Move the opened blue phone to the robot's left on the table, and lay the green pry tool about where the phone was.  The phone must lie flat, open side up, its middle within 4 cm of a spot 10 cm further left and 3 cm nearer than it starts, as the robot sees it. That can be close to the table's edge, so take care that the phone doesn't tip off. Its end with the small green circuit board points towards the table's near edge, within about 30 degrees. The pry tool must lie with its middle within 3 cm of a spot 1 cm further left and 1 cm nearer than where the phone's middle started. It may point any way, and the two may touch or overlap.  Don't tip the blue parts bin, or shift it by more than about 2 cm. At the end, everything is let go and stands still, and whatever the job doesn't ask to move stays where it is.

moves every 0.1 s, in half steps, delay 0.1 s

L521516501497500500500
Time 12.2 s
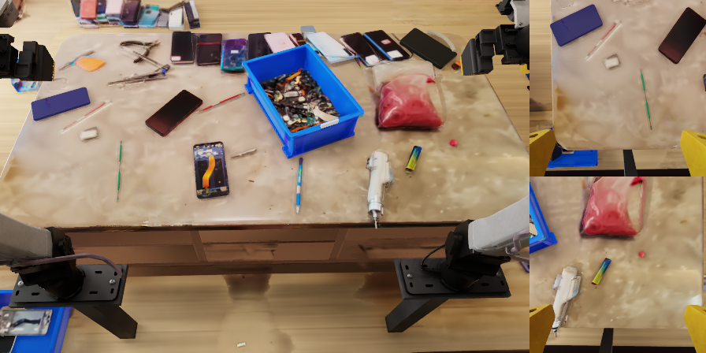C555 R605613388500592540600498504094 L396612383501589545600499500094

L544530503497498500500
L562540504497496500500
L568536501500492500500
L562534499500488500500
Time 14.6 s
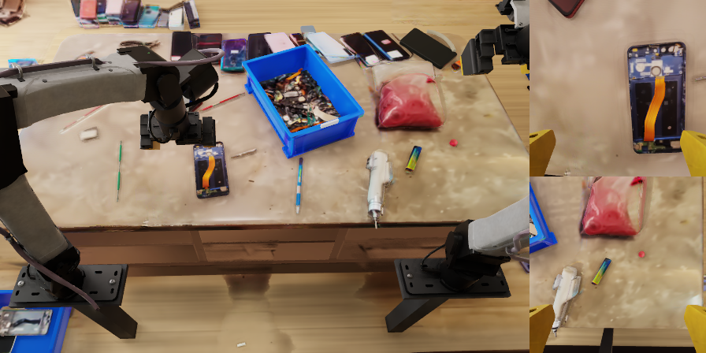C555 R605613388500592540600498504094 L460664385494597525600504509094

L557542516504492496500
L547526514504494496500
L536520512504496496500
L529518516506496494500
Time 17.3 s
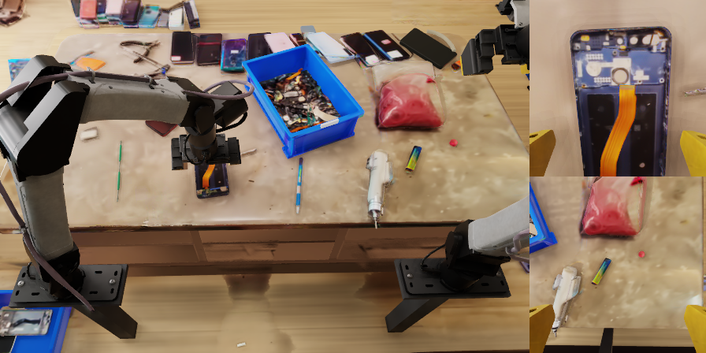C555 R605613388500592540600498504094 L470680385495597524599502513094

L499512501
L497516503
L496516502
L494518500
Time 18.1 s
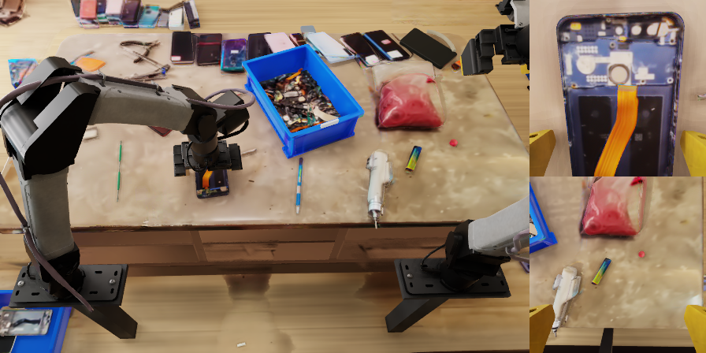C555 R605613388500592540600498504094 L470685385495597524599502514094

L499504501
L496504502
L496504502
L497504500
L494504500
L496504502
L497504500
L497504500
L497504500
L497504500
L497502500
L497504500
L497502500500498503460
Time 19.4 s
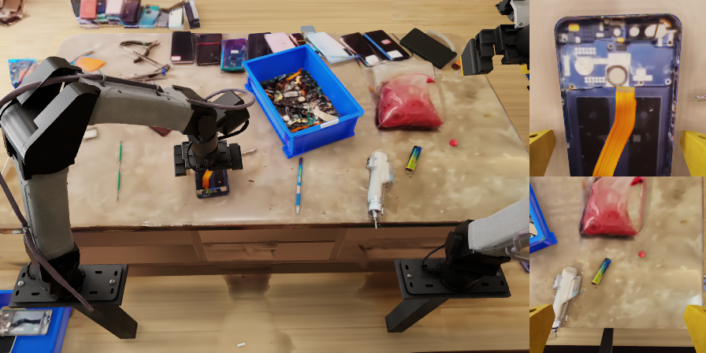C555 R605613388500592540600498504094 L471685385495597524599501514094

L497502500500498503460
L493502499500498503460
L493502499500498503460
L493502499499498504460
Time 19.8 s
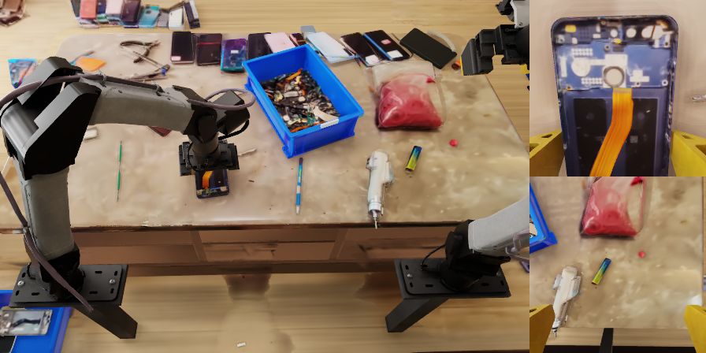C555 R605613388500592540600498504094 L471685386496597524599500515075

L493494499
L497486500
L494472500
L493458502
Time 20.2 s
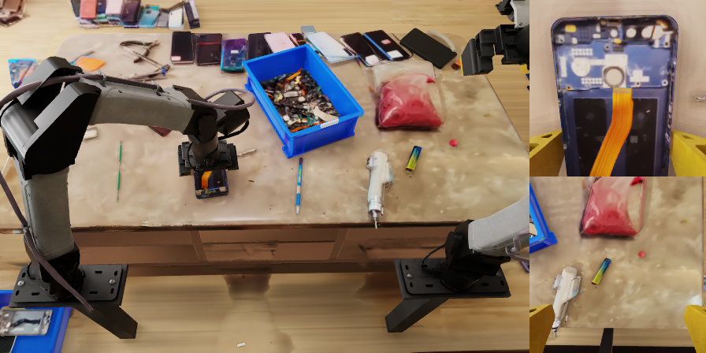C555 R605613388500592540600498504094 L470685385494597524599502516075

L496454504
L502452507504502493490
L507452510505502489490
L513454512507502487490
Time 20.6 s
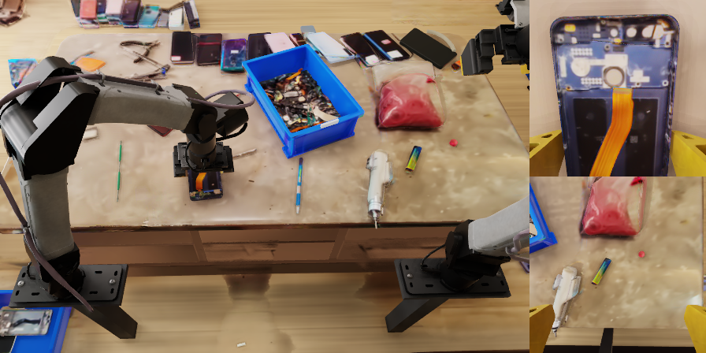C555 R605613388500592540600498504094 L467684383489597521598508516075

L516454512507502487490
L516454512507502487490
L516454512507502487490
L516454512508502486490
L517458514508502486490
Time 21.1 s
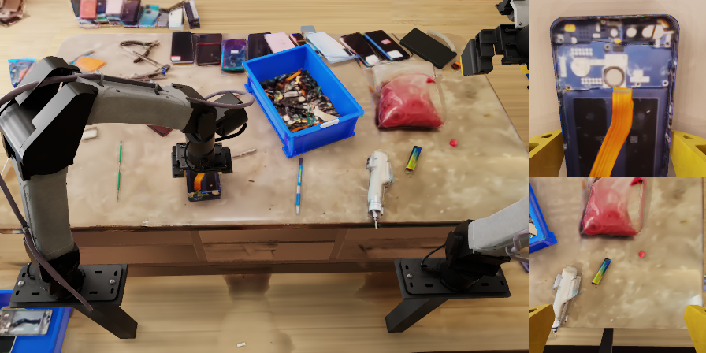C555 R605613388500592540600498504094 L466683382489597520598508516075

L516466515508502488490
L512482514506502494490
L509492511
L507494510
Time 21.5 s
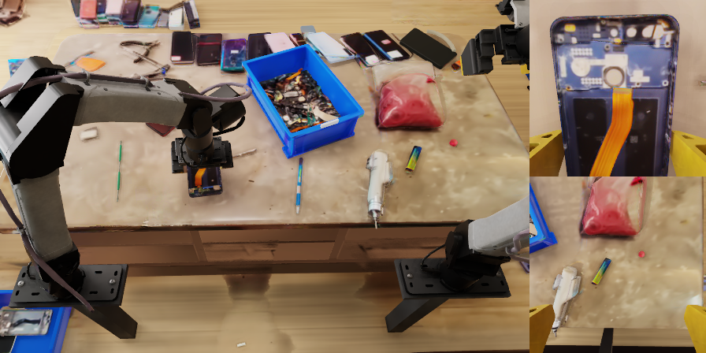C555 R605613388500592540600498504094 L468679383493597523599503515075

L504496507
L502498504
hold
hold
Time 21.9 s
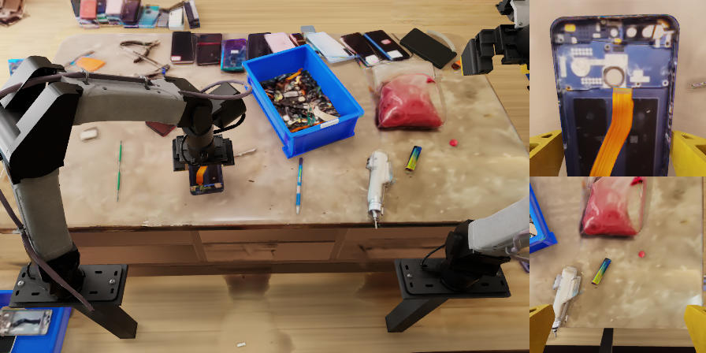C555 R605613388500592540600498504094 L468678384494597523599503515075

hold
L480490495500502500490
L456480488500506500490
L430480478500508500490
L412494465497510503490
L413512461494512506490
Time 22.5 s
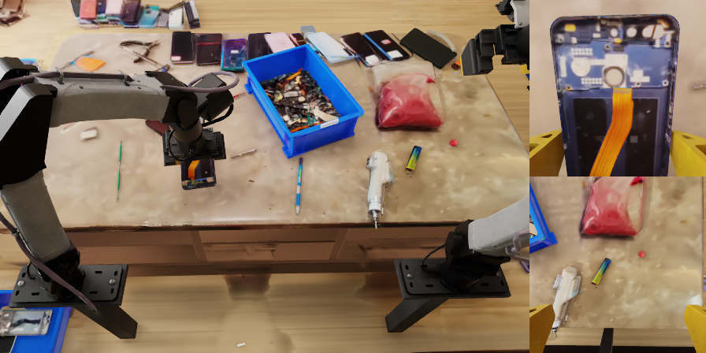C555 R605613388500592540600498504094 L461672384498596527599499513075

L421532461490514507490
L433542463492514506490
L443546465492512506490
L450542463490510507490
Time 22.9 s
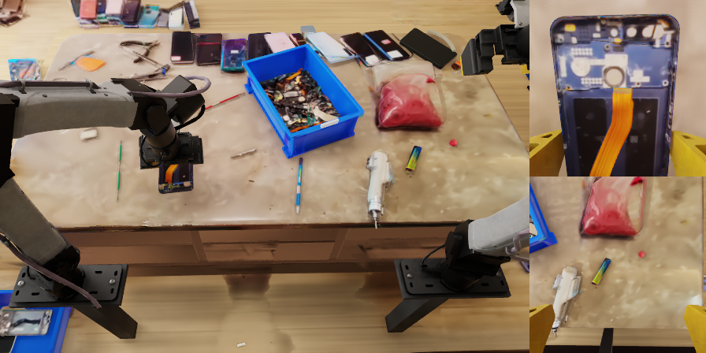C555 R605613388500592540600498504094 L451675382498596527600499509075

L462534467492508506490
L474536472492506506490
L481538476493506504490
L482542475490504504490
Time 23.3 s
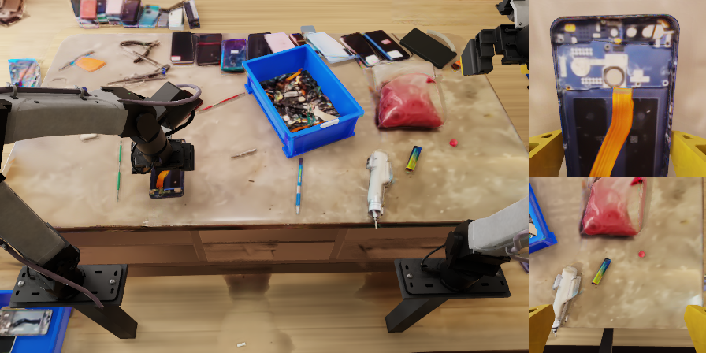C555 R605613388500592540600498504094 L448677381499596528600499506075

L480544472490502504490
L481544474489502506490
L481546474489502506490
L481546474489502506490
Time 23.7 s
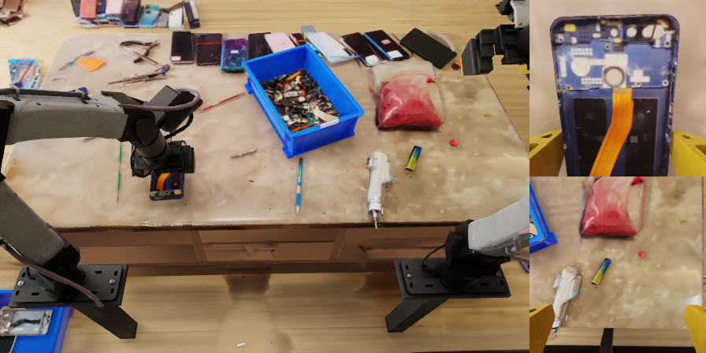C555 R605613388500592540600498504094 L448679381500596528600498505075

L481544471487502507490
L479542469486502509490
L481538471487500507490
L481538471487500507490
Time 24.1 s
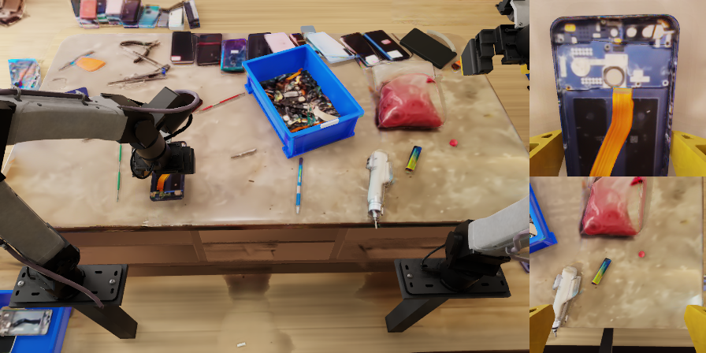C555 R605613388500592540600498504094 L448680381501596529600498505075

L481538471487500507490
L482536472487500507490
L485528478490500507490
L493516487494500503490
L496506493
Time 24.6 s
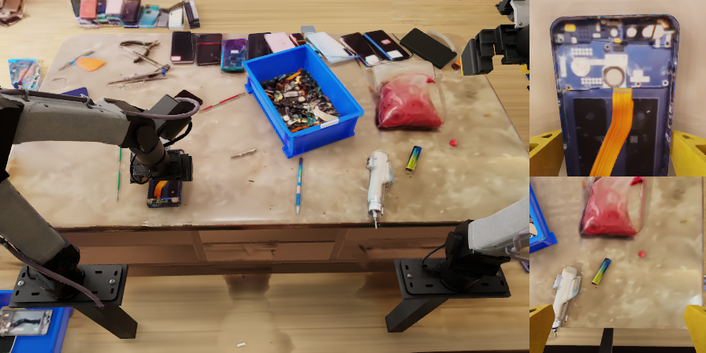C555 R605613388500592540600498504094 L446684378498597524600501505075

L498504496
hold
hold
hold
L500500500500500500514
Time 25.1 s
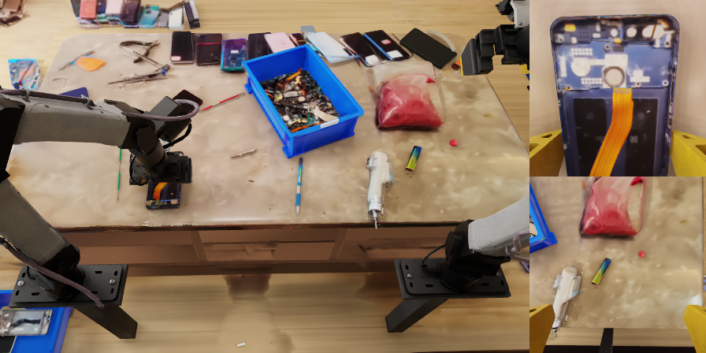C555 R605613388500592540600498504094 L446684377498597524600501505075

L500500500500500500514
L500500500500500500513
hold
hold
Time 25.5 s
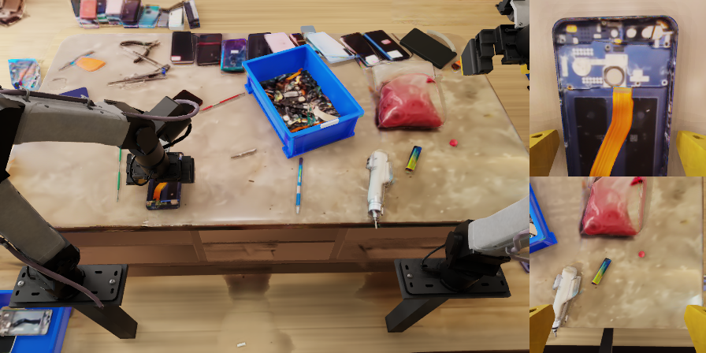C555 R605613388500592540600498504094 L446684377498597524600501505088

hold
L507482510501500499500
L513462518506500497500
L512440520507500496500
L513420527508498494500
L487418537510496493500
L464424549510494493500
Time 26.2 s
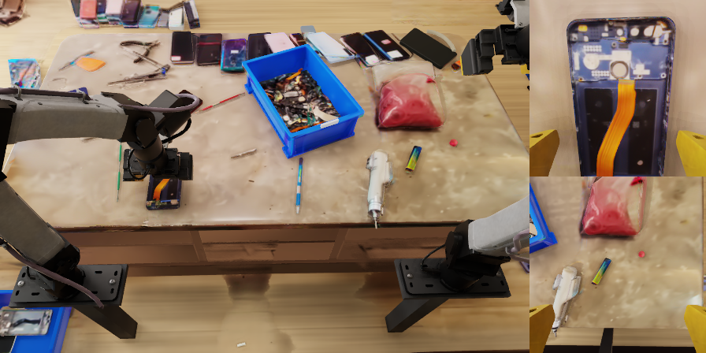C555 R605613388500592540600498504094 L444678378496598522600503506088

L463440545508498494500
L460456545507502496500
L454468548507502496500
L442472552506502497500
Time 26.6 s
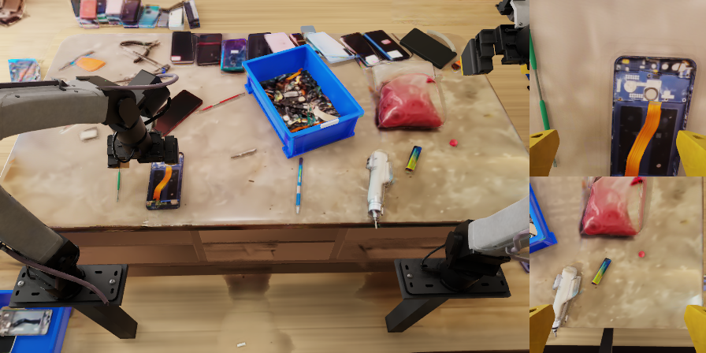C555 R605613388500592540600498504094 L434674384495598521599502512088

L439474555506502497469
L440478557507504496469
L447484552506504497486
L464486543504506498500
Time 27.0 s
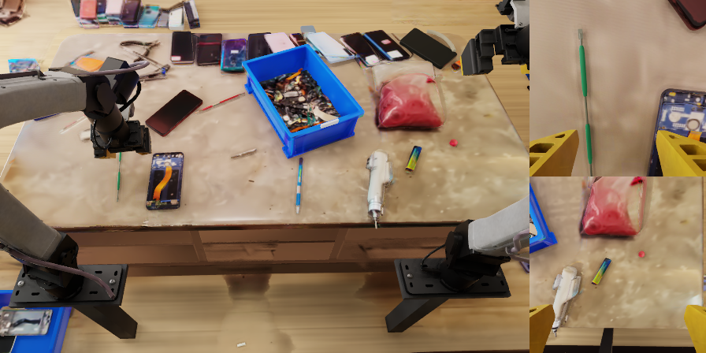C555 R605613388500592540600498504094 L423674389495598522599502516058

L478494537504506498469
L485500536506506497469
L487506531506504497485
L489506526
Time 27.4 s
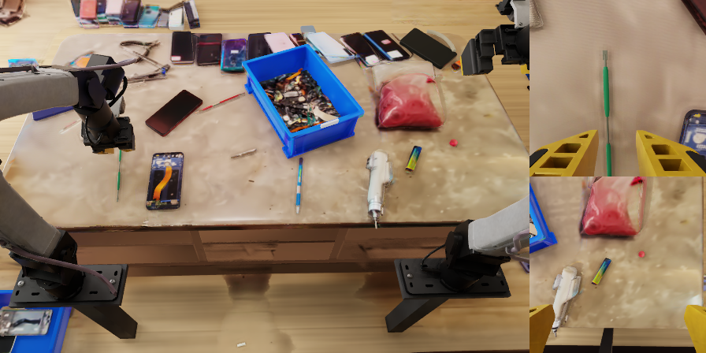C555 R605613388500592540600498504094 L417676394495597522599502516027

L491506519
L492508514
L492510512499502499500
L492512509
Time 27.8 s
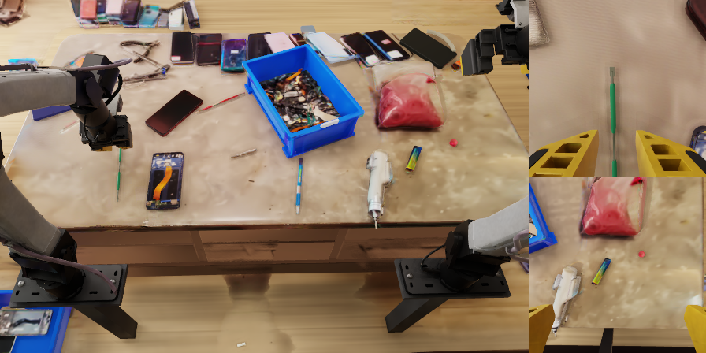C555 R605613388500592540600498504094 L415677396495597523599502515027

L492512509
L495506509
L499504504
hold
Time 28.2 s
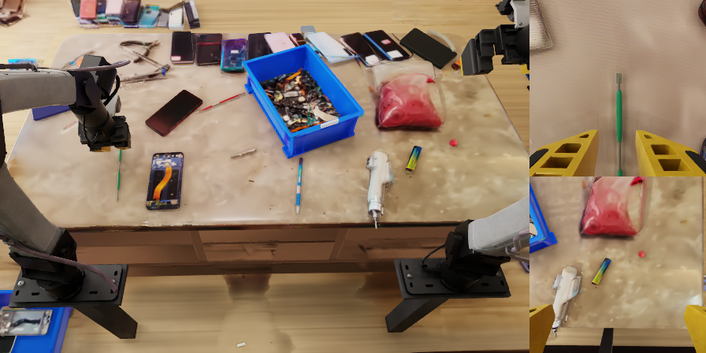C555 R605613388500592540600498504094 L414678397495597523599502516027

hold
hold
L503510497499500499500
L501518493
L500522489
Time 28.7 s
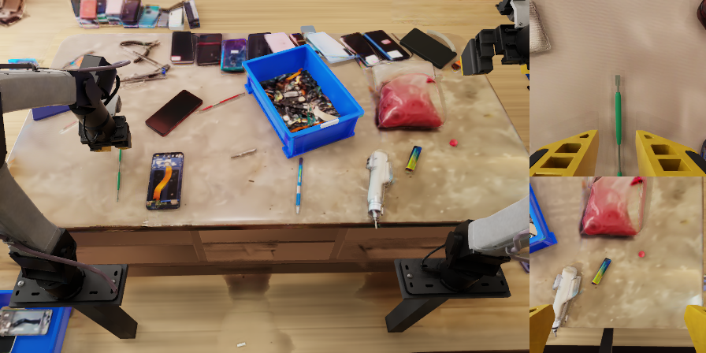C555 R605613388500592540600498504094 L414679397495597524599501515027

L501524487
L500522492
L501522493
L501520493
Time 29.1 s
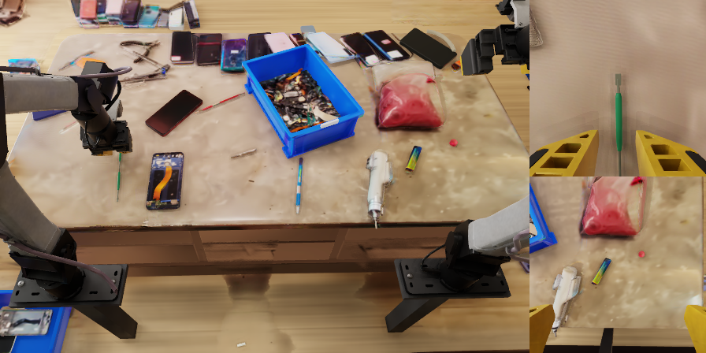C555 R605613388500592540600498504094 L414682396495597524599501515027

L501518493
L501514496
L501510496
L501506496
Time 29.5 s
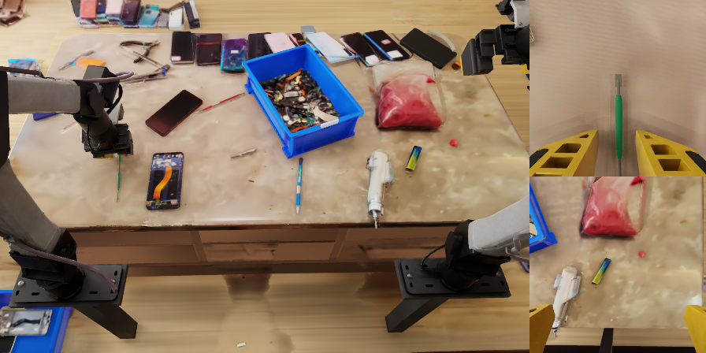C555 R605613388500592540600498504094 L414684396495597523599501515027

L501504493
L501504496
L501504496
hold
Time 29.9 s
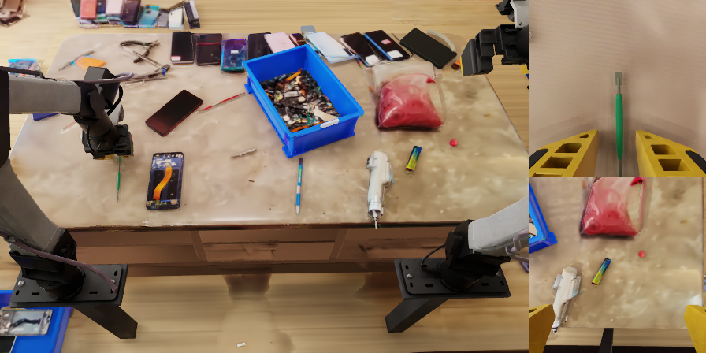C555 R605613388500592540600498504094 L414685396495597523599501515027

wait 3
L501504499
L501504499500498500474
L501504499500498500474
L498504496499498501493
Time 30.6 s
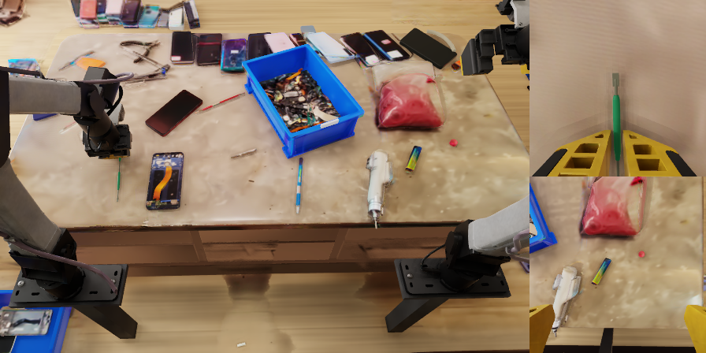C555 R605613388500592540600498504094 L414685396496597523599500515006

L498504496
L498502496
L497502497
L497494497
L497486497
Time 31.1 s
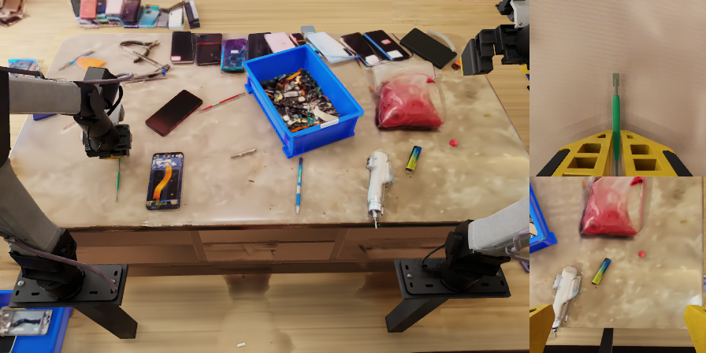C555 R605613388500592540600498504094 L414685396496597523599500516004

L497472497
L496458502
L495454509
L496450521510500498497
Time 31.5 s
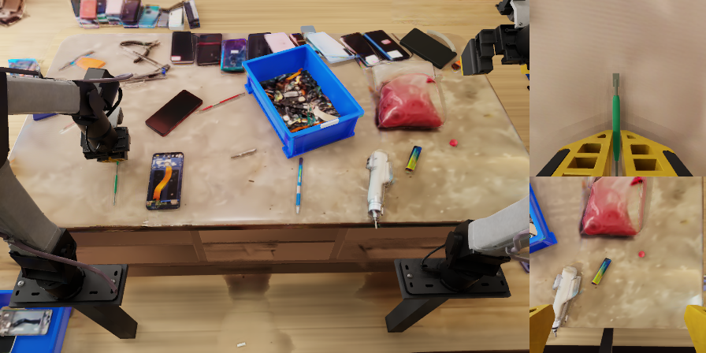C555 R605613388500592540600498504094 L414685392495598518599502516004

L499452530514500500497
L499452533516500498497
L501454534516500498497
L501456534516502498497
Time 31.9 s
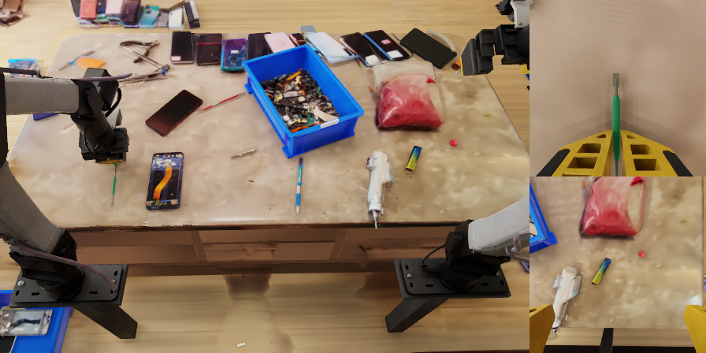C555 R605613388500592540600498504094 L414684391495599516599502516004

L499456535516500498497
L501456534516500498497
L501464528513502498497
L500480514506502500497
L499494504
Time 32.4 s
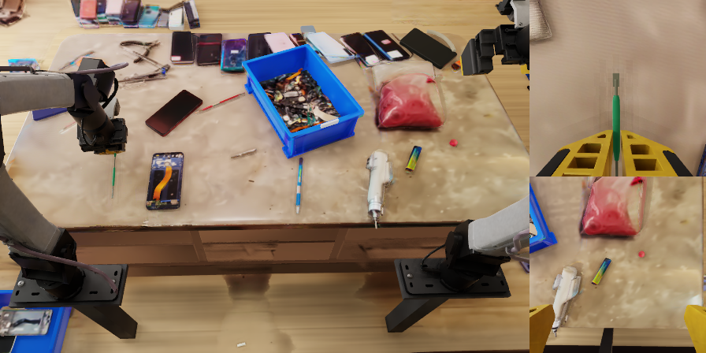C555 R605613388500592540600498504094 L414679396496597522599500517004

hold
hold
hold
hold
